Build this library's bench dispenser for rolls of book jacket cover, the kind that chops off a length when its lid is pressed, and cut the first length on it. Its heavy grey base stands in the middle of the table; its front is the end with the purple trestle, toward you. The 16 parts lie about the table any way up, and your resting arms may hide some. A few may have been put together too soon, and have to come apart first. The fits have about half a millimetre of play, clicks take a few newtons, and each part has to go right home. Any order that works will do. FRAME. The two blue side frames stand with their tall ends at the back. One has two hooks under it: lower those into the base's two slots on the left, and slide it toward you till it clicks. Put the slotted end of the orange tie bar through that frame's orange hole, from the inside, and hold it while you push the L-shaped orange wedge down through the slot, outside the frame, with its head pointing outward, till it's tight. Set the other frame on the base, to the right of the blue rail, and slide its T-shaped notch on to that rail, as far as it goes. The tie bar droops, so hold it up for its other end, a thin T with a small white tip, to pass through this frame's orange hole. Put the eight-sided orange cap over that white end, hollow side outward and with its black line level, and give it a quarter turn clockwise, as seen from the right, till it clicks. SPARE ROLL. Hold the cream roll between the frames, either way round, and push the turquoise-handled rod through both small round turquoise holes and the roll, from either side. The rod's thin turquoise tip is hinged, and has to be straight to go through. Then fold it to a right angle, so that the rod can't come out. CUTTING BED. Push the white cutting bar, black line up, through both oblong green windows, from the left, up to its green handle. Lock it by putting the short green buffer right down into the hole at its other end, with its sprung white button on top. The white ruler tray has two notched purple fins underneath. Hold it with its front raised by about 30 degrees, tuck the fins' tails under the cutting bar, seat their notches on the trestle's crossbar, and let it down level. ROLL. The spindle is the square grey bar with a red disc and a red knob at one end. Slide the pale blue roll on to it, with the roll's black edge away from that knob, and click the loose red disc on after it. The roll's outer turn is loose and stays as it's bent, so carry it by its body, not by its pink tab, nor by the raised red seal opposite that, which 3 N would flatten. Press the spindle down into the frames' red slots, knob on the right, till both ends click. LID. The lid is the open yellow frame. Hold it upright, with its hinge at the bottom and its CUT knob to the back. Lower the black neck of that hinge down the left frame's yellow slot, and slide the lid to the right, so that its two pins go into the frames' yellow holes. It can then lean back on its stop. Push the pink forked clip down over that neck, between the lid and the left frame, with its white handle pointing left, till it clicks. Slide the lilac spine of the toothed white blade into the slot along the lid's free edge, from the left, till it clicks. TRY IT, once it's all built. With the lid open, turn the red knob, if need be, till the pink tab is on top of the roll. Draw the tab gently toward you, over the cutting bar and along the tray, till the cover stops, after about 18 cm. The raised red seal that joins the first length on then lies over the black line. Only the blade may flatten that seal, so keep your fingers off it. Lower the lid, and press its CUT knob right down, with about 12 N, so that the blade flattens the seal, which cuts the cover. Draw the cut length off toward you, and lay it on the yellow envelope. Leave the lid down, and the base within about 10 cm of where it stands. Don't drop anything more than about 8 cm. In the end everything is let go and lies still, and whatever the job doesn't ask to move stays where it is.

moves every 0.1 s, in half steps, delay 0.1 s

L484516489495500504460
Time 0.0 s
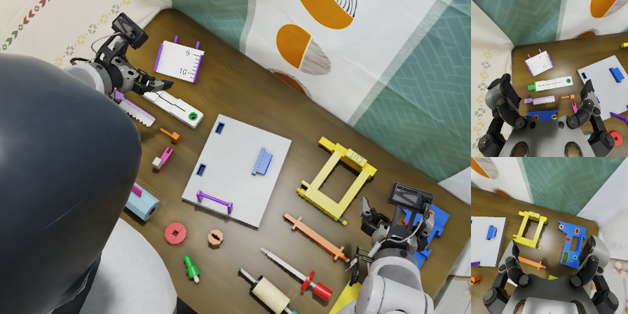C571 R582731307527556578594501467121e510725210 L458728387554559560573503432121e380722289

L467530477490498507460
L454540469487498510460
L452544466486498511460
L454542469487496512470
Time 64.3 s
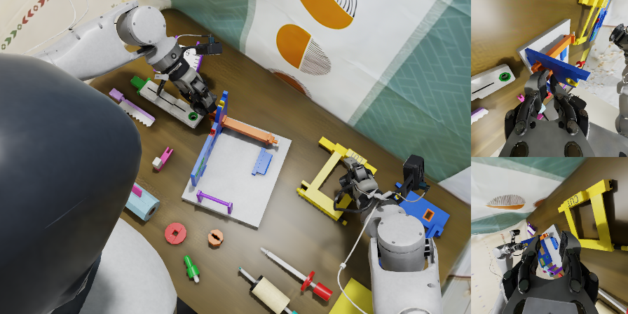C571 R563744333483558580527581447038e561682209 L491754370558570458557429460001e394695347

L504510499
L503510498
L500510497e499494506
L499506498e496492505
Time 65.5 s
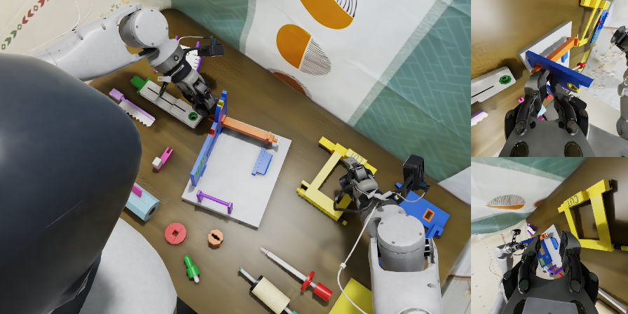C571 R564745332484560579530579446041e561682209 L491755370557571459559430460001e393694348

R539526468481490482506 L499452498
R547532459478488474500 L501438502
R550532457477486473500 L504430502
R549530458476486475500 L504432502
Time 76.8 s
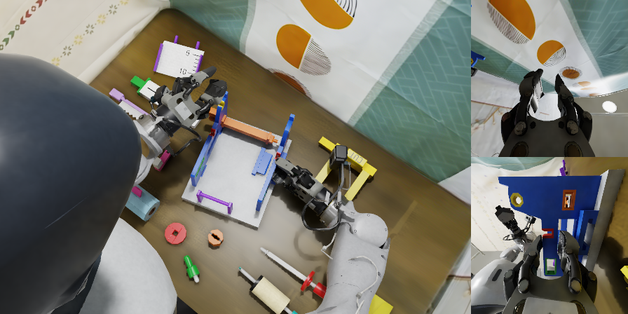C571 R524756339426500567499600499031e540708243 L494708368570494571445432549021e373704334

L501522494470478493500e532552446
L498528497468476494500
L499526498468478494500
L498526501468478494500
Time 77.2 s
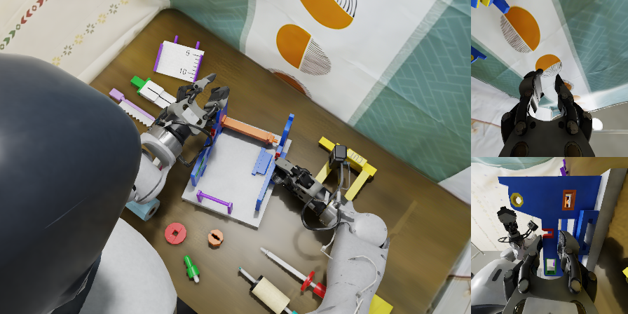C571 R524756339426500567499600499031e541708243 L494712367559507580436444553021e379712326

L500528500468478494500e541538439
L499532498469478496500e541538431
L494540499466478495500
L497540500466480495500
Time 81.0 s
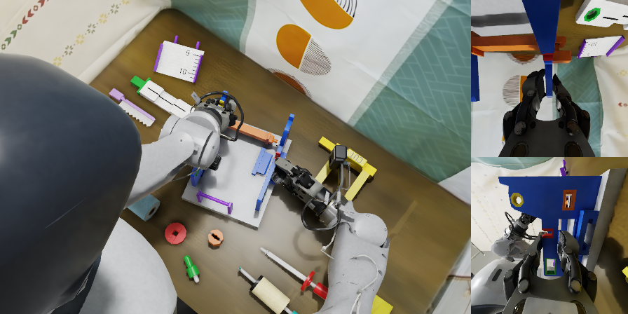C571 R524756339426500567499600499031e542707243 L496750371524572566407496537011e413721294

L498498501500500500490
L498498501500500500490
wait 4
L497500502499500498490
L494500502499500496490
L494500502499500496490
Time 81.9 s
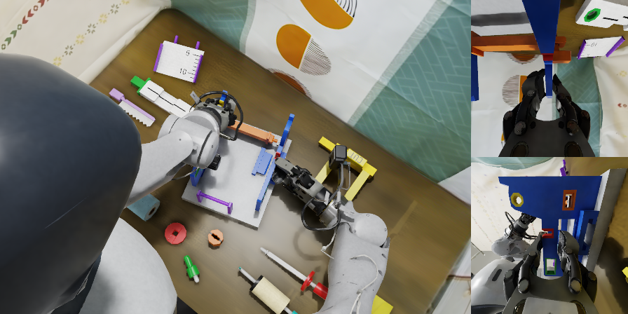C571 R524756339426500567499600499031e542707243 L495750372525572565407498538011e413721294

L494502502498500494490
L496502501
hold
Le497500510
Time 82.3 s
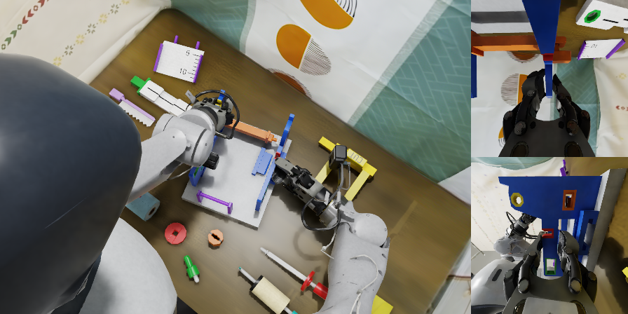C571 R524756339426500567499600499031e542707243 L494750372527572564407501538011e411721293

Le497500510
hold
hold
hold
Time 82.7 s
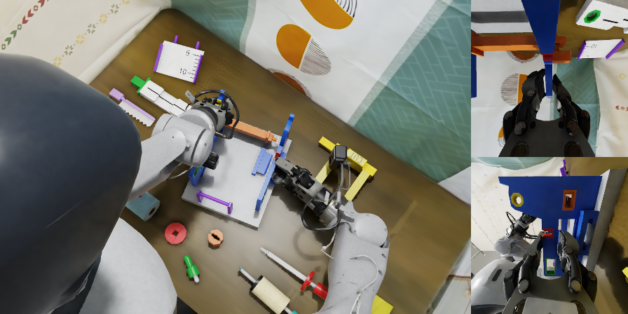C571 R524756339426500567499600499031e542707243 L494750372527572565407501538011e411721294

hold
L500502500500498503490
hold
hold
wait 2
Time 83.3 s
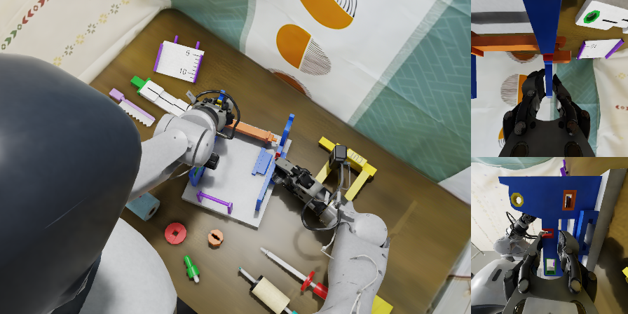C571 R524756339426500567499600499031e542707243 L494750372526572565407500537011e411721294

R496500501
R492500503502498499490
R488502501
R488502504
R486500505502500499490
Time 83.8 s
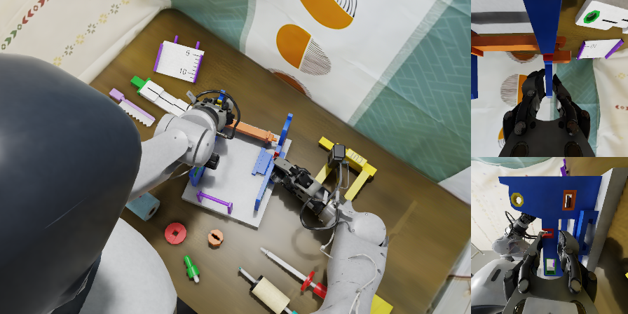C571 R523756340426500567500600500031e541707244 L494750372526572565407500537011e411721294

R485502504
R490502500
R493502498
R493502498
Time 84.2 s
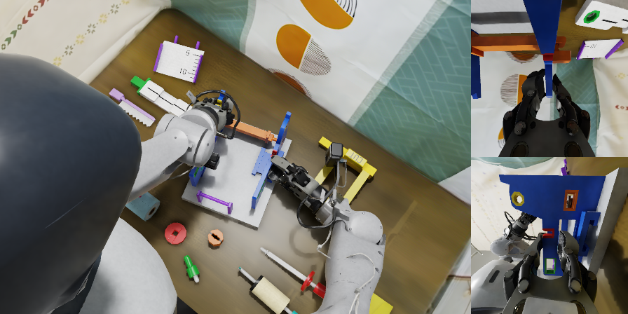C571 R522756340426500568500600501031e541707243 L494750372526572565407500537011e411721294

R493502498
R494502499
R494502499
R494502499
R494502499
R494502499
R496502498
R496502498
R496502498
R497502500
hold
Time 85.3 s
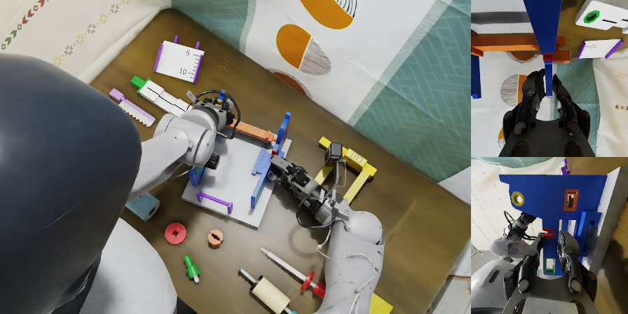C571 R521756340426500567500600501031e541707243 L494750372526572565407500537011e411721294

hold
hold
hold
hold
R504504495505492506490
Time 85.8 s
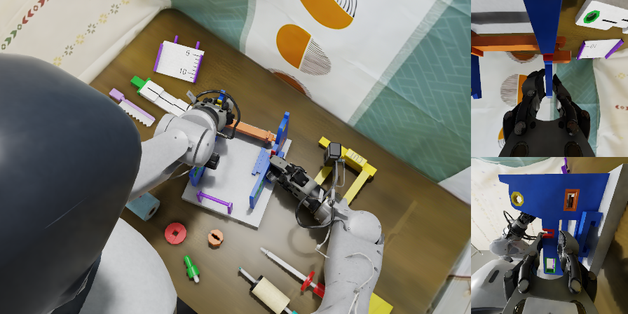C571 R521756340426500567500600501031e540707246 L494750372526572565407500537011e411721294

R506504491506490508490
R505502504
R506500505
R507502502e498494511
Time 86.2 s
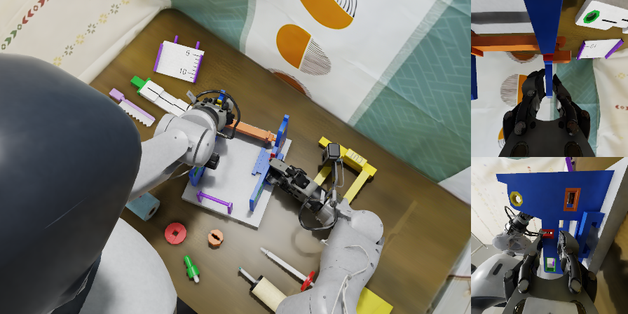C571 R520756339422495563496600503031e536707252 L494750372525572565407500537011e411721294

R508502501e498494514
R507502500e498496511
R508502501
R507500500e494498509
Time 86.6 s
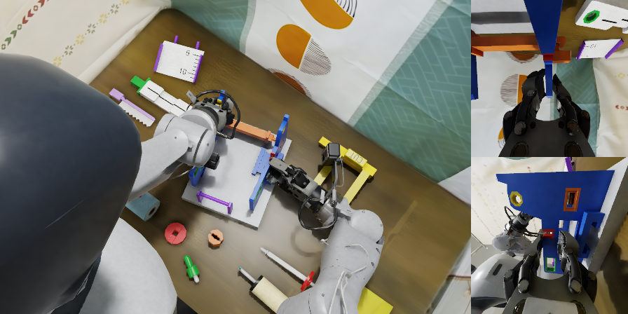C571 R520756339422495563496600503031e536707252 L494750372525572565407500537011e411721294

R507500500
R507500500e494498509
R504500499e494498512
Re494498512
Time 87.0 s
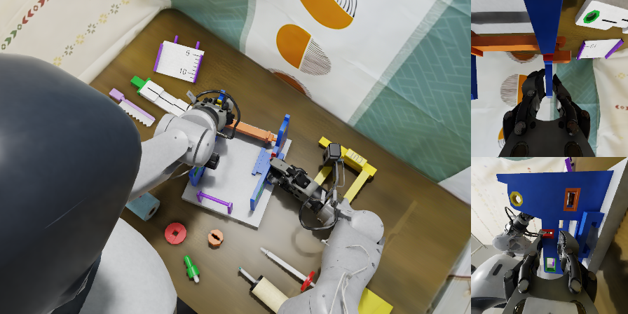C571 R521756339423495563496600503031e537707252 L494750372525572565407500537011e411721294

Re494498512
Re492498513
Re492498513
R501500502500500500514e492500513
R501500502500500500509e492500513
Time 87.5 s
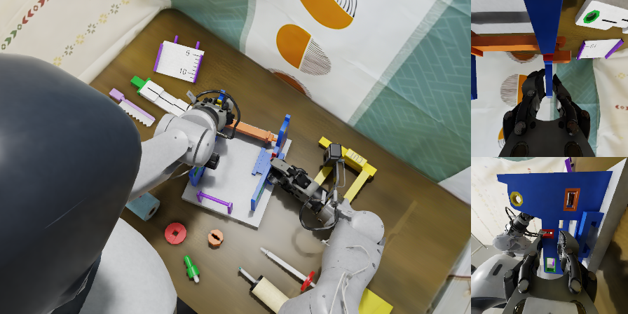C571 R521757339423495563497600503032e537707252 L494750372525572565407500537011e411721294

R498500501501500502507
R495494504
R498496504
hold
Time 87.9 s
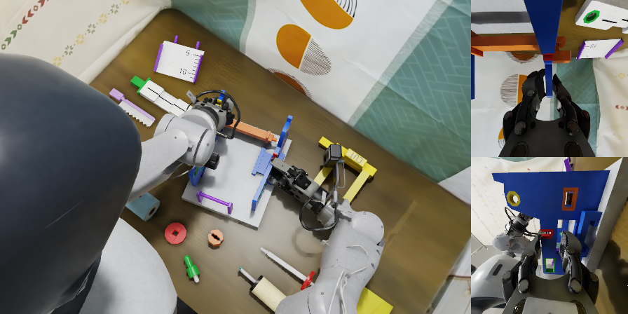C571 R521757339423495564496600503039e537707251 L494750372525572565407500537011e411721294

R501500502499506498500
R501500502498514497500
R500504490495516496500
R500506487493516498500
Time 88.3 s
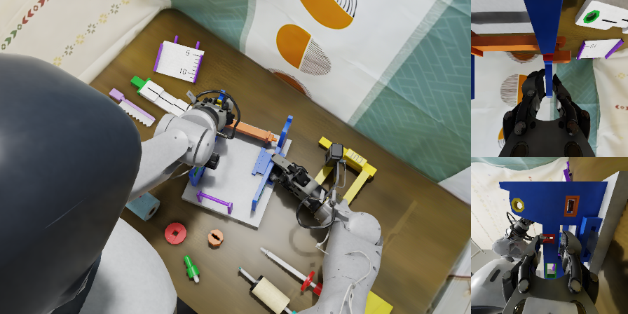C571 R522756341430497571498600502039e541707243 L494750372525572565407500537011e411721294

R500504490494516499500
R500504493496516498500
R500504493497508500500
R497502492
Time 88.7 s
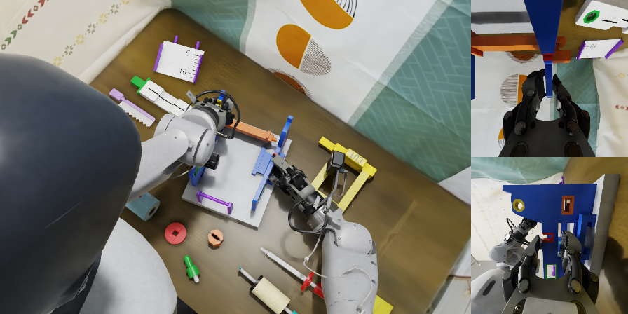C571 R522757340437500578500600500039e545706234 L494750372525572565407500537011e411721294

hold
hold
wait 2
R498502504
R493502508
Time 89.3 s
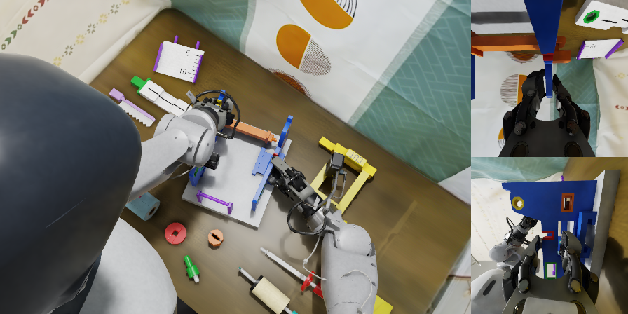C571 R522757340437500578499600499039e546706233 L494750372525572565407500537011e411721294

R490500510
R491500512
R491500512
R491500512
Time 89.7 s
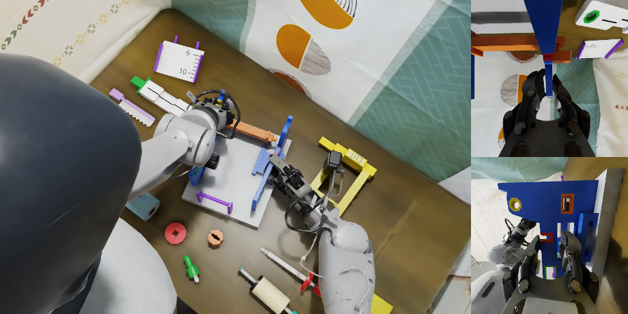C571 R521757342437500578499600499039e545707234 L494750372525572565407500537011e411721294

R495498506502498499461
R498498504502498499461
R501504502500500500469
R503504500500500500469
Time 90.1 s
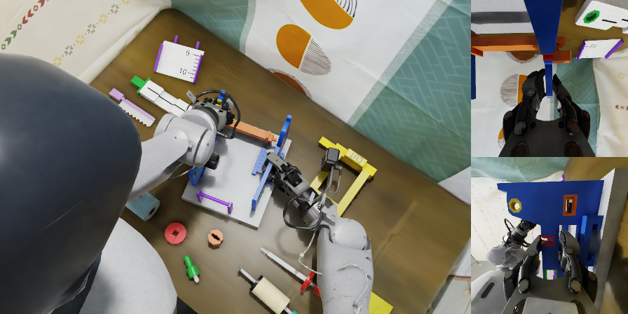C571 R520757343437499577499600500033e544707235 L494750372525572565407500537011e411721294

R503504500499500498469
R502504499
R502502499
hold
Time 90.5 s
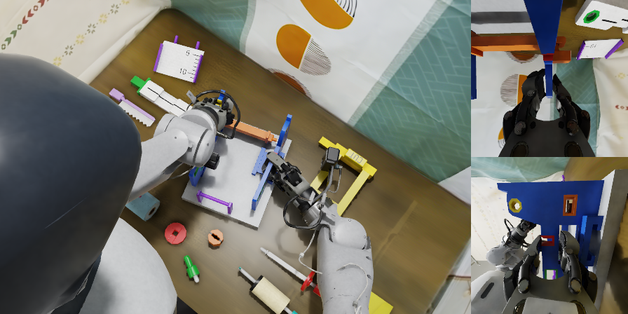C571 R520757343437500577499600500033e544707236 L494750372525572565407500537011e411721294

hold
R500502500501496502490
R500500503502490503490
R498500504501494502490
R499502506
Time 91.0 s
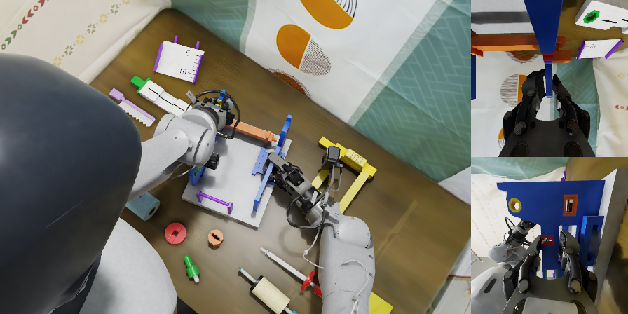C571 R520756343433498575498600501033e543707239 L494750372525572565407500537011e411721294

hold
hold
hold
hold
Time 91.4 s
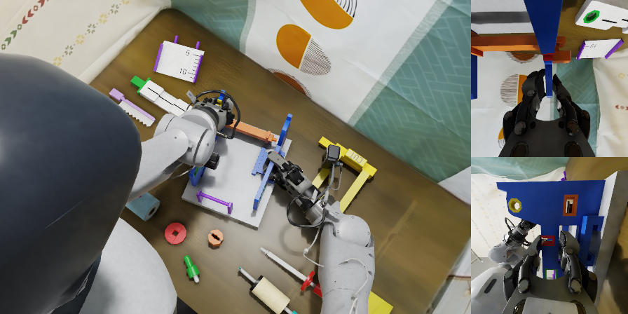C571 R520756343434498575498600501033e543707239 L494750372525572565407500537011e411721294

R496500501500498500490
R493500500500496500490
R490500503
R486500505
R485500504
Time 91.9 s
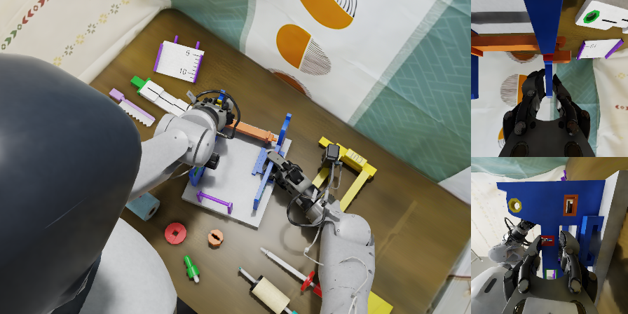C571 R520756344433498574498600501033e543707240 L494750372525572565407500537011e411721294

R488500501
R490500500
R490500500
R490500500
R492500499
R492500499
R490500500
R492500499
R492500499
R492500499
R492500499
R492500499
R496500498
R501500494
R500500493500496500490
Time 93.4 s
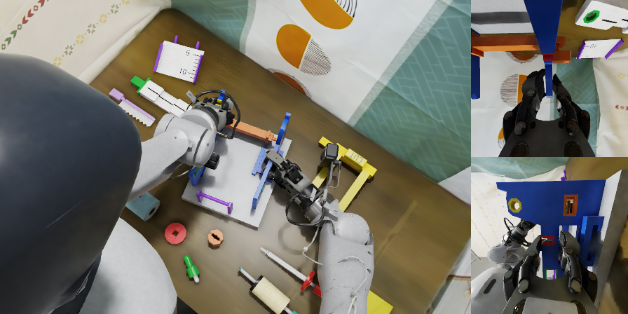C571 R519756344432498573498600501033e543707240 L494750372525572565407500537011e411721294

R502500496
R499500498
R497500500
R496500501
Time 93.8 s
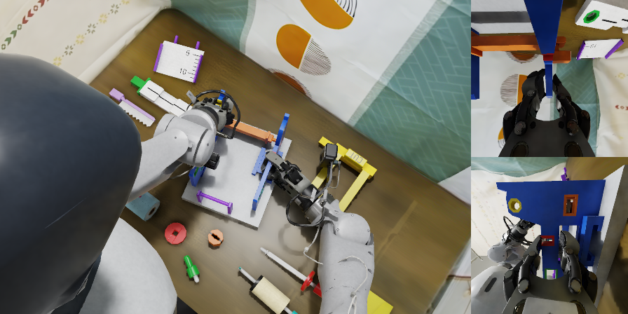C571 R519756343432498573499600501033e543707240 L494750372525572565407500537011e411721294

R496500501
R493500500
R491500502
R494500499
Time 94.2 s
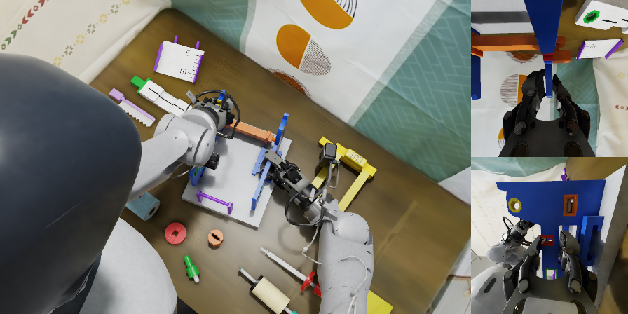C571 R518757344432499573499600501033e543707240 L494750372525572565407500537011e411721294

hold
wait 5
L500500500500500500514
R500500497 L500500500500500500511
R500500497500498500514 L499496496500500500508
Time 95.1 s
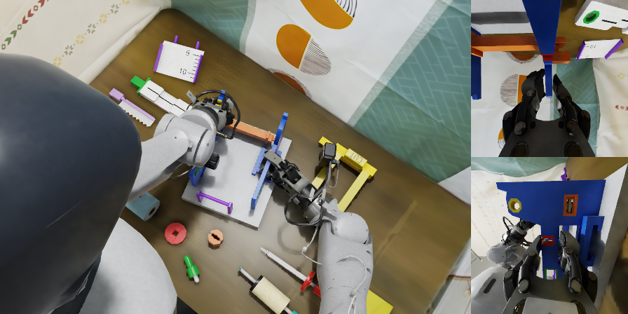C571 R518756344432499573499600501033e543707240 L494750372525572565407500537020e411721294

R500500497500498500509 L498488491
R505500494500498500506 L495472476
R516498495 L492460466
R532498476 L489452466503506500500
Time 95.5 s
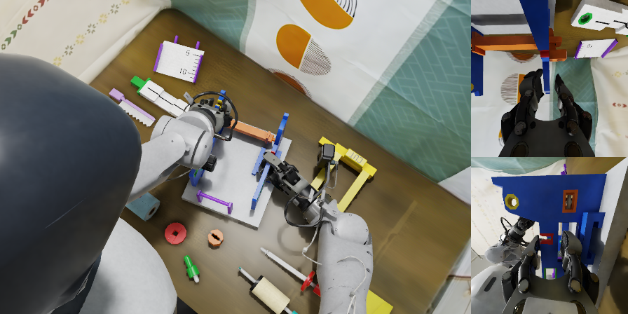C571 R518757343431498572498600500041e543707239 L492746368524572565407499536021e410722293

R546500458 L484448469505510504500
R549508455497498492500 L481450484512518509500
R547508467496498485500 L479452496515526514500e477504490
R537504489493494475500 L474458502518528517500e479504486
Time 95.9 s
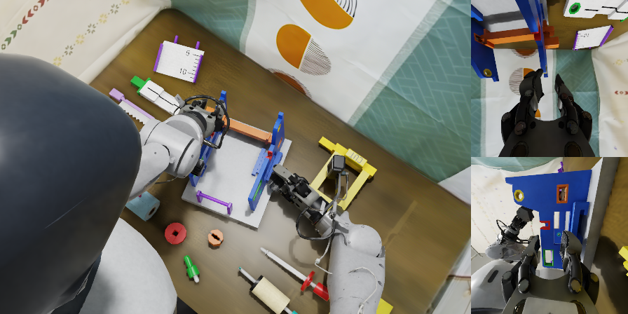C571 R525759334429503570503600498041e546705236 L488737365527570566413488548021e405723293

R524504505490490470500 L472462503515524516500
R515498514491488469465e520476500 L472468506516526518500
R516500515493488468465e517478502 L476468508518528517500e469502496
R519496518494490469478 L476472505518528517500e471502485
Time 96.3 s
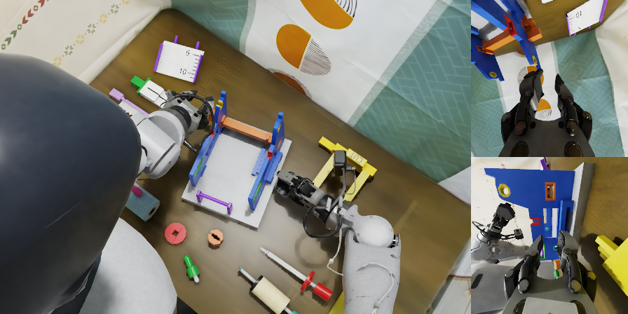C571 R527763333425526561526596491009e550700236 L482730366532566569428470562021e398723293

R518498517493490468500 L472478503516524515500
R515500516492488466500 L472482506518526517500
R515500516491488469500 L475486507516528518500
R513496518491488469500 L475488507516528518500e458498494
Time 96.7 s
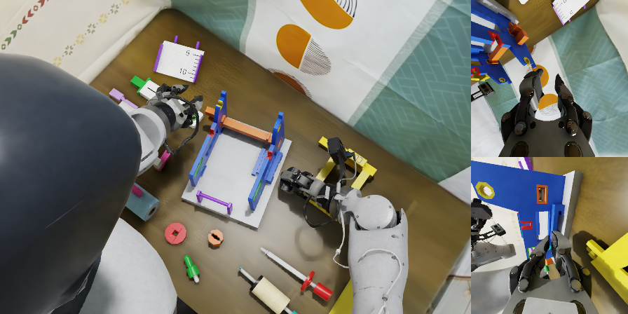C571 R529766335429549551549586487002e553695238 L476727368536562569446453570021e389723294

R512498516493488468500 L474488505518528517500e457496490
R513504523494488469500 L471496505515526516500
R515512526492490473500 L472498506516526518500
R507516532497494482500 L474496505518526517500
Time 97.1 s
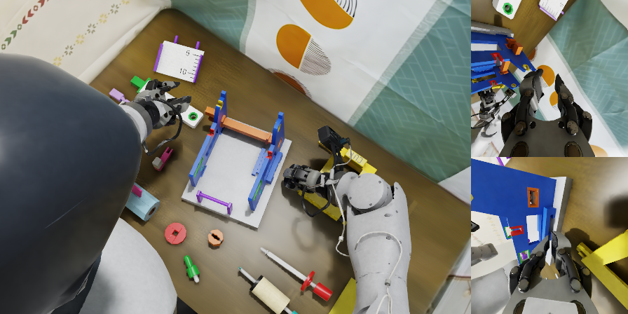C571 R531770336438567540568572486002e554692243 L471726369542559569468439572021e379721296

R501518534500496490500 L475498504518528517500
R492510526 L472502503516528518500e438478514
R487498522e488512511 L472504503516528518500e441474515
R494494515e492510503 L472506503516528518500
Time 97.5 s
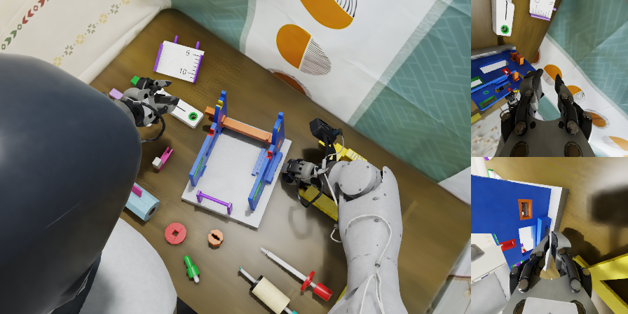C571 R529773340440571537572568487002e552692248 L465727370549557566492427568021e365716301

R497490512 L471508505517528520500
R504492509 L472512503517528520500
R504492509 L472516503517528520500
R504492509 L472520503517528520500
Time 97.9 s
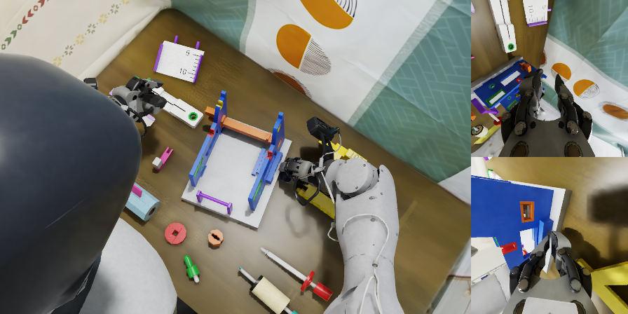C571 R528773341440571537572568487002e551693249 L460729372555556563515420558021e352707306

R504492509 L471526505516526521500
R503494508 L471532505516526521500
R504494505 L472534503517528520500
R502496503 L481522502510516513500
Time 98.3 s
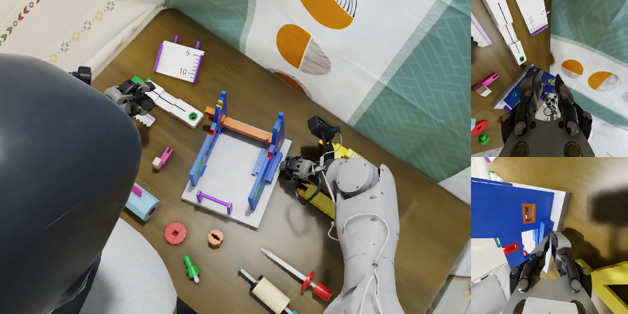C571 R529773341440570538572568487002e551693249 L454734373559556559537417542021e343696312

L484522499506512511500
L488522497507516510500
L486526498507514510500
L490522497506510508500e492486503
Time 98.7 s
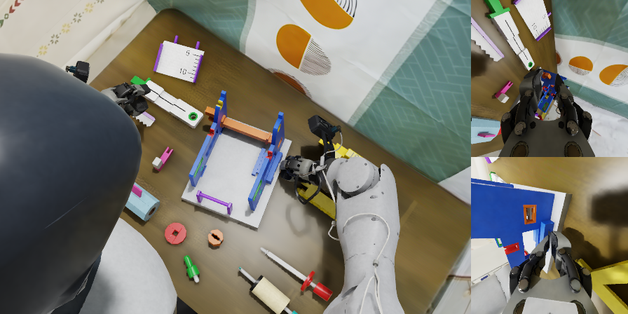C571 R529772342440570538572569487002e551693249 L451738374560557557546418533021e339690315

L495512496501506504500
L496510495500506503500
L496512498504508505500
L493514498504508505500
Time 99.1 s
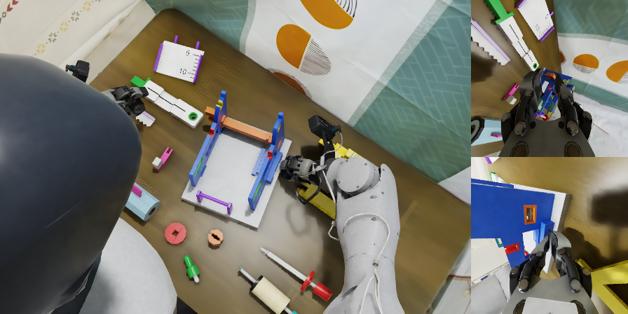C571 R529772342440570538572569487002e551693249 L450741374560557555551419528021e338688316

L495514496502508503500
L495514496504506505500
L498510494
L502504493
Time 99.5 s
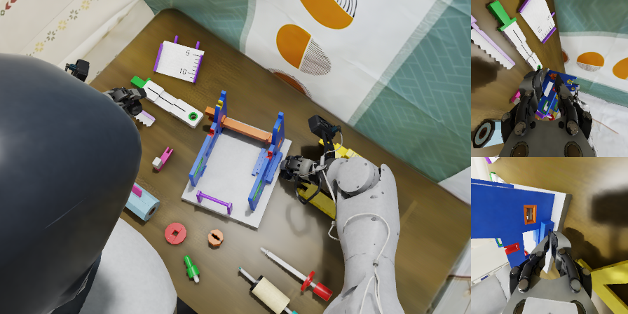C571 R529772342440570538572569487002e551693249 L449743374561558555554420525021e337686317

L502500496
hold
L502500496
hold
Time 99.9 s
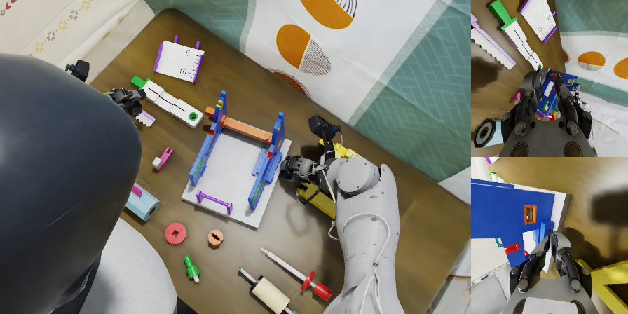C571 R529772342440570539572569487002e551693249 L449743374561558554554420525021e337686317

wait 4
R496500501
R491500502
R487498502
R488500501
R487500500
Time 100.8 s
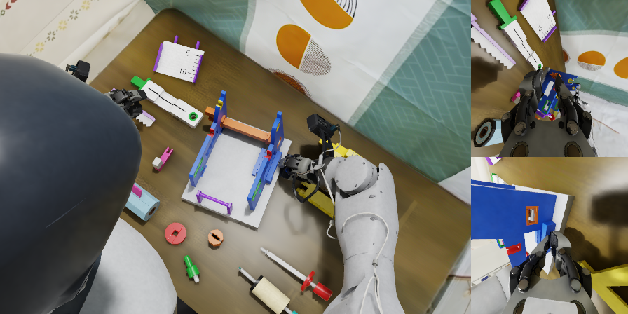C571 R528772343440570539571569487002e551693249 L449743374561558554554420525021e337686317

R486502501
R486502501
R483502500
R480502503
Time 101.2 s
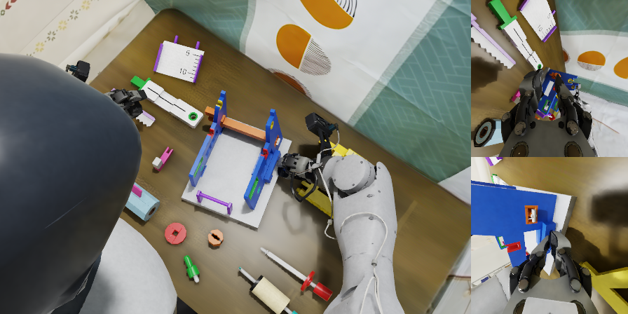C571 R527772343441570539572568486001e551693249 L449743374561558554554420525021e337686317

R477500503501500502505
R472500503501498502505
R468498501500496503505
R471498502500496503505
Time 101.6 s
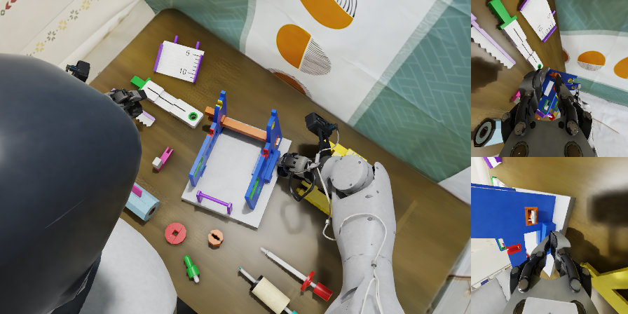C571 R527772343442571540572568484000e551693248 L449743374561558554554420525021e337686317

R471498502501496502505
R471498502501494502505
R472498499501494504505
R474500499501494504505
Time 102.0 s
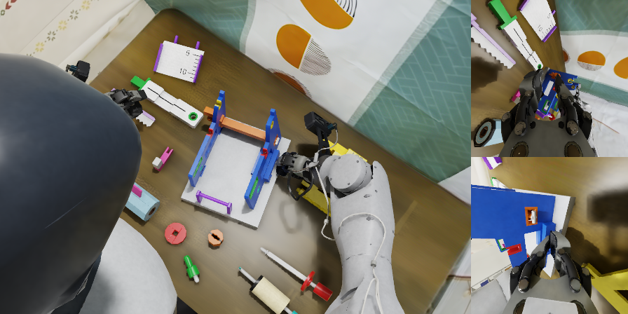C571 R526772344442571540572567485000e551693248 L449743374561558554554420525021e337686317

R474500499500496503505
R474500499500496503505
R474498499501494504505
R474498499501494504505
